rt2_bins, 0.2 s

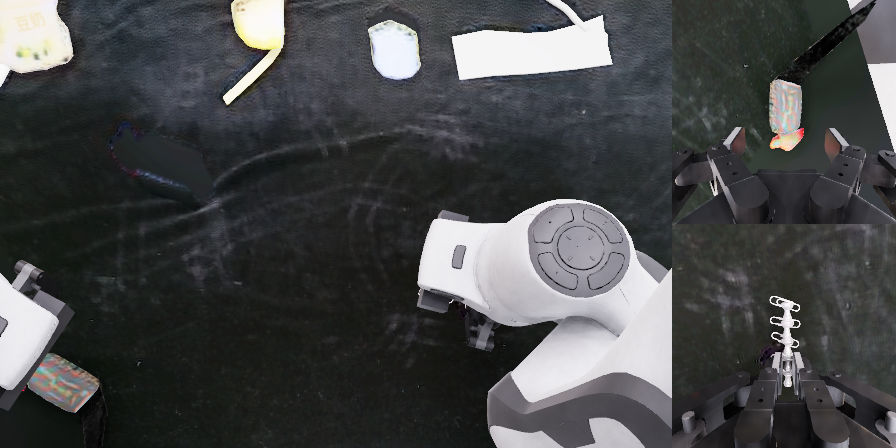R 406 -162 40, 22 5 -98, 96 -21 20, 10. L 299 293 117, 0 0 -100, -90 43 0, 72. Camera 129 -17 870, 39 2 -92, 4 -100 0

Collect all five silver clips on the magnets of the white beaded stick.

0 119 117 134 128 128 85 255 128 128 128 128 128 128 40
